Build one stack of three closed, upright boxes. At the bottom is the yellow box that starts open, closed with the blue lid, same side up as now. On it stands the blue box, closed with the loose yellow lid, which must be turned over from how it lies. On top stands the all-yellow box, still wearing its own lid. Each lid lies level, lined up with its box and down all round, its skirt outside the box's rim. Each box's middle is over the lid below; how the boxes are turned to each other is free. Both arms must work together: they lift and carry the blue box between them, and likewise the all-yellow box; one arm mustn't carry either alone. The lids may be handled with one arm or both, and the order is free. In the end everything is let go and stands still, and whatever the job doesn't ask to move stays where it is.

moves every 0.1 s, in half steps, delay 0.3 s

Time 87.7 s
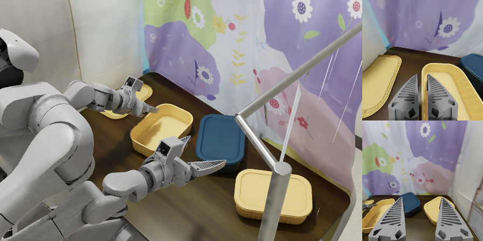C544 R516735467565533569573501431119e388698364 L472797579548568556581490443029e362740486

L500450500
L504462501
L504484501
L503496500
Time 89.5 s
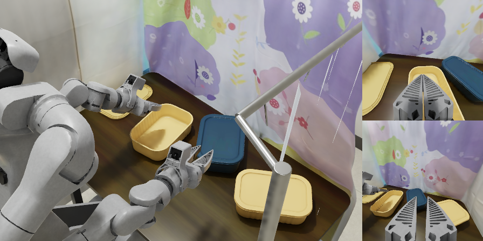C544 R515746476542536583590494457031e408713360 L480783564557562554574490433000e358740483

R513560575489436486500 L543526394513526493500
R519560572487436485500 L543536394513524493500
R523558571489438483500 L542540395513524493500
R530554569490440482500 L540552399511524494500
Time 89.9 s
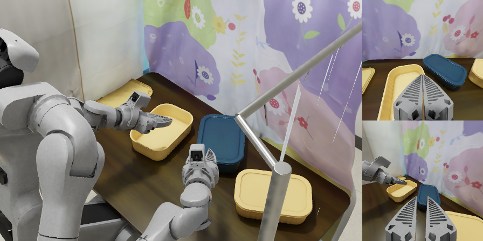C544 R515759489510541590599487495031e438725359 L489782546569554548562492422000e349738482

R536548569491442483500 L539560406511522494500
R540532565493452484500e632478634 L535558422511520494500
R540518562497460486500e607470628 L529552436508516494500
R537504542499472490500 L521536456506512497500e516504498
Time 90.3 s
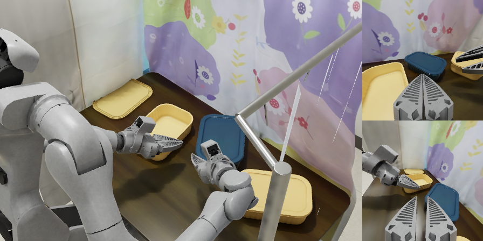C544 R512778503468551580587483546031e475728377 L499791522580546539546496411000e346738484

R530496535500482492500 L515524467504508499500
R513496521501490496500 L510510482
R506494511e516488510 L504504490
R501496504e510492496 L503500494
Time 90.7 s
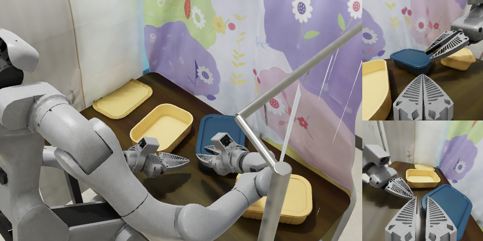C544 R516785512452557567571480567031e493725399 L504800511584542533537500407000e349738485

R510494501 L503500494
R506494503 L501500496
R506496503
hold
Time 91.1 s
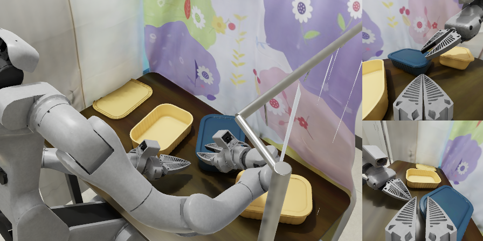C544 R516785513451557565568480570031e495723403 L505800510585541533536500407000e350738485

hold
hold
hold
hold
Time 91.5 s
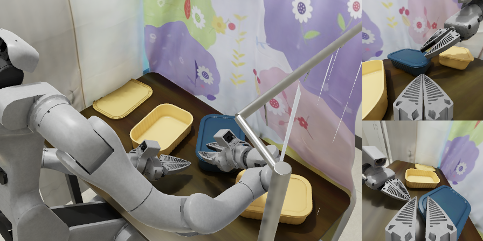C544 R517784514451557566569479570031e495723403 L505800510585541533536500407000e350738485

hold
R494510503 L503502500
R492520506 L506506503
R487532510 L516510507
R485540513500502500500e503498497 L521514510
R489532509e507494493 L527516513499502499500
R508518500 L530516513
R509512503 L528516517
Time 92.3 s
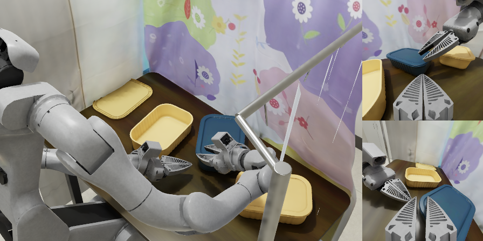C544 R515789515451557566569479570031e495724405 L506802511585541533536500407000e352739486

R500514503 L527514515
R499512501e507494499 L520510511
R500510500e510492496 L514506508
R508504497 L506502506
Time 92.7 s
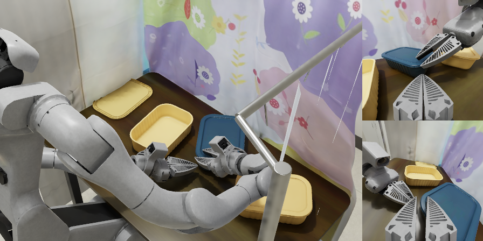C544 R514794516452557566569479569031e495723405 L512806512585541531534500406000e357740488

R508504497 L501500504
R503504497499502499489
R501504499499502499489
R499504496497500500494
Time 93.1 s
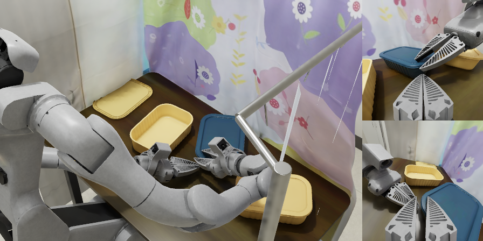C544 R514795516451557566569478569031e496722405 L514807513585541532535500406000e360740489

R500506494
R500506494
R500504497
R500504497500500500492
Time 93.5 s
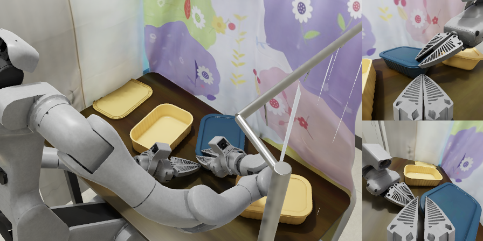C544 R515795517452557567569478569019e497722405 L514807513586541532535500406000e360740489

R500504497500500500492
R499504496497500500495
R499504496
R500504497
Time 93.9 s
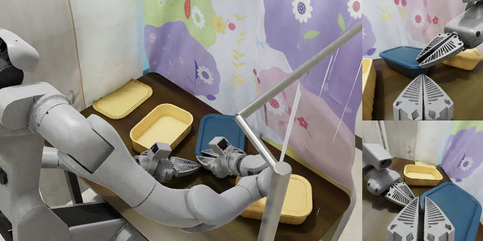C544 R515795517452557567569478569017e497722405 L514807513585541532535500406000e360740489

R499504496500500500506
R497504497500500500490
R499504499
R499504499
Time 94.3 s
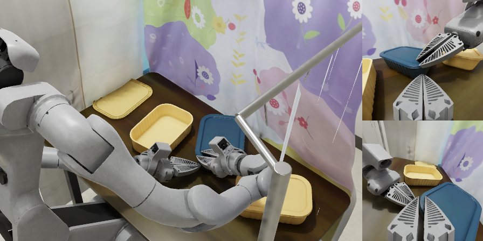C544 R515795517452557567570478569016e497722405 L514807514585541532535500406000e360740489

R500504497
R500502497
R500502497
R499502499
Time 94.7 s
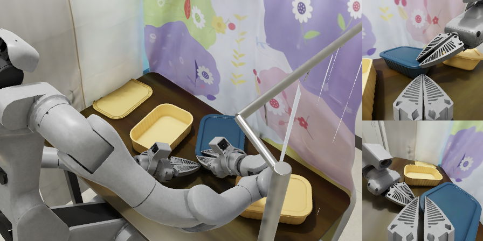C544 R515795517452557567569478569016e496722405 L514807514585541532535500406000e360740489

R499502499
R499504499
R499504499
hold
R500502497
R500502497
R492498503497508500490 L494502506
R486494509497514500490 L486504511500502500500
R479496513500522500490 L479504519
R476498519500528500490 L475502520
R476504507499518504490 L487502513
R484508496497506506490 L499504507
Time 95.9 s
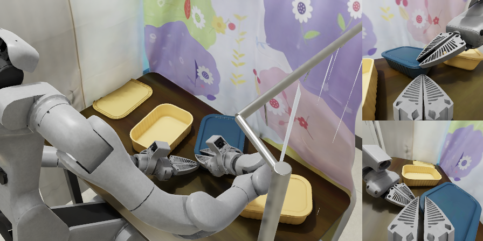C544 R514794518457558569574478564016e495723399 L513807515586541531534499406000e359740490

L504502504
L507502507
R497498500 L507502507
R494496500 L504500507
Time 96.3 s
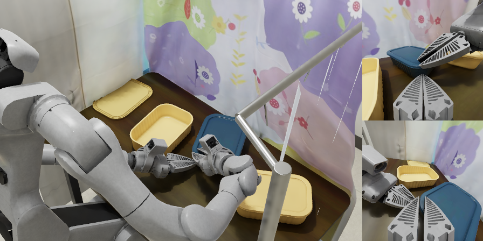C544 R511794520464558573580479556016e492723391 L511807518586541531534499406000e357739491

R493492499499498504490 L501500507
R492488500497498506490 L500500506
R492482500496498507490 L500500506
R492480500494498509490 L499500507
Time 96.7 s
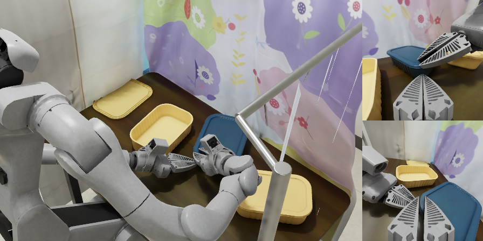C544 R512794520464558574581479555016e493723391 L512808518586541530533499406000e358740491

R493472501494498511490 L499500507
R493468501493498513490 L497500506
R496464504492498511490 L496500504
R500460506490498513490 L493500501
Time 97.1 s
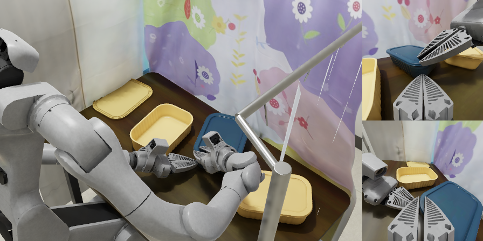C544 R512792520462558572582485556015e494722392 L512808518586541530533499406000e358740491

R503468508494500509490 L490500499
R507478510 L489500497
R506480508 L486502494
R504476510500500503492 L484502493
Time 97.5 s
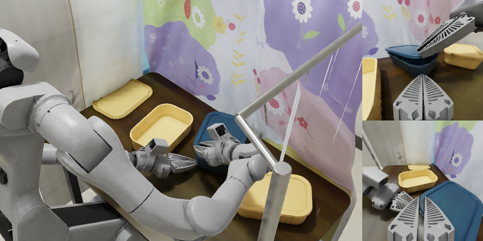C544 R513786520457559568582495557015e497720395 L512808518586541530534499406000e358739491

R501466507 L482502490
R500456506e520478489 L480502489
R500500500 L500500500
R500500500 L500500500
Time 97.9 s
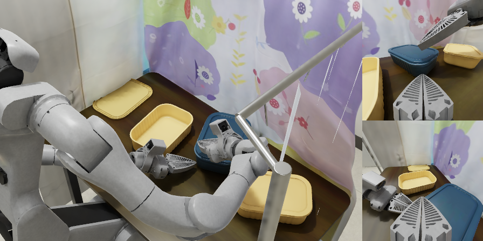C544 R513783521456559567582496557000e498719397 L509807517586541531534499406000e356739491

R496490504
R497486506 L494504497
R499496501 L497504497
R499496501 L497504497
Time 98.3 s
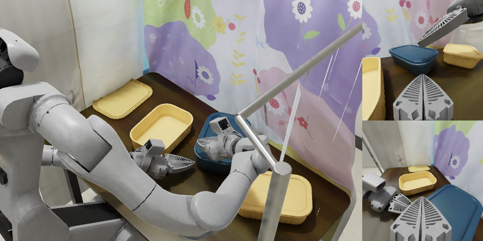C544 R513781521456559567582497557000e500718396 L509807517586541531534499406000e355739490

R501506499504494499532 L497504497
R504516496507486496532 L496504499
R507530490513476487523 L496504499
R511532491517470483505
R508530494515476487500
